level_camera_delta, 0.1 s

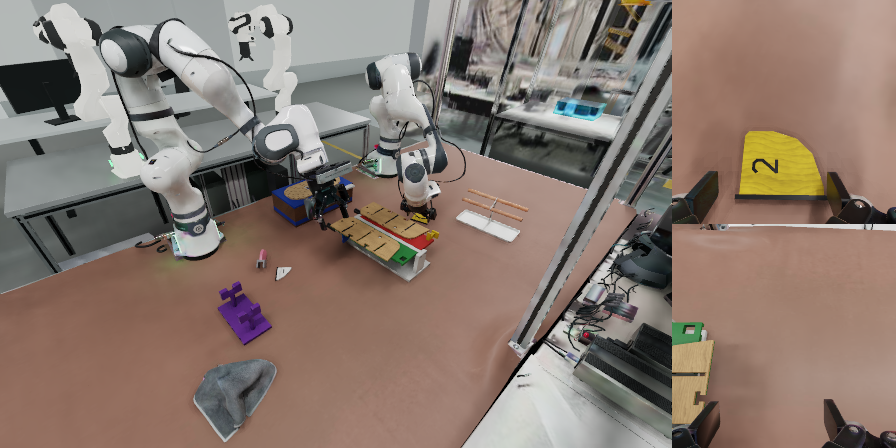R -2 533 758, 33 88 -34, -71 -1 -70, 84. L 365 761 1129, 27 84 46, 86 1 -52, 85. Camera 775, 0 58 82, 100 0 0

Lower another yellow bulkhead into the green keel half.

R500500500500500500501 L504509493499500499500
